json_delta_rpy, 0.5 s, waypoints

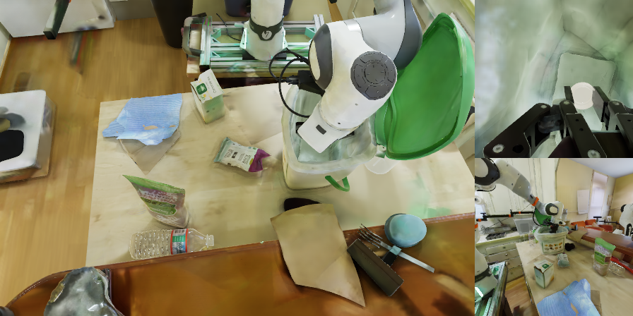R 522 98 106, -26 0 -97, 4 100 -2, 28. Camera 923 -102 779, -46 0 -89, 1 100 -1

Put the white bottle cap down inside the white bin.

{"arm": {"position": {"x": -6.1, "y": 8.8, "z": -27.0}, "rotation": {"roll": 1.7, "pitch": 0.0, "yaw": -0.7}, "grip": 0.00}}
